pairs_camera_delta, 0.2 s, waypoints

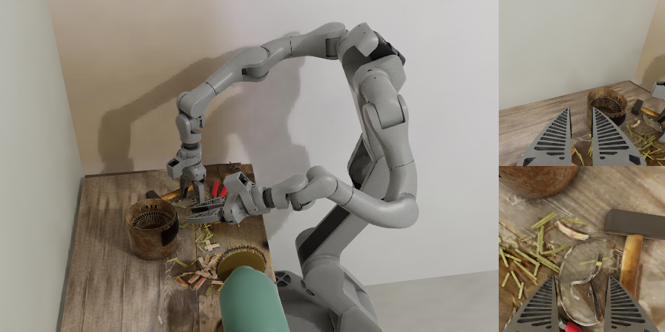R -212 131 2060, -3 84 54, -68 -41 60, 91. L -164 143 1627, -89 22 40, 22 -55 81, 39. Camera 1289, 0 -83 -56

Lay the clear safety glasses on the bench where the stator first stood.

R: position x=+0 y=+0 z=+0 rotation rx=-0.1 ry=-0.8 rz=-0.1 grip=-6 | L: position x=+0 y=+0 z=+0 rotation rx=+0.1 ry=+0.0 rz=-0.2 grip=+1
